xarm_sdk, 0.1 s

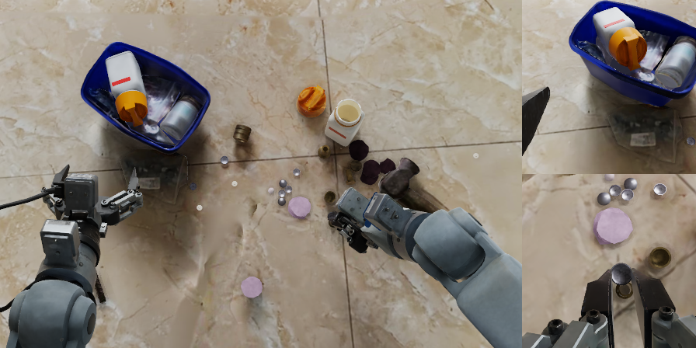R 338 -145 73, 31 43 -85, 81 -59 0, 14. L 417 223 226, 80 -10 -59, -13 -99 0, 101. Camera 128 -2 1329, 23 -2 -97, -8 -100 0
right.set_servo_cartesian([337.6, -145.2, 73.0, 179.8, -31.8, 54.1])
right.set_gripper_position(118)
left.set_servo_cartesian([417.3, 222.9, 226.0, -179.6, -53.6, -7.6])
left.set_gripper_position(850)

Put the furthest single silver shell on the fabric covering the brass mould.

right.set_servo_cartesian([309.3, -116.7, 73.2, 180.1, -32.0, 54.3])
right.set_gripper_position(92)
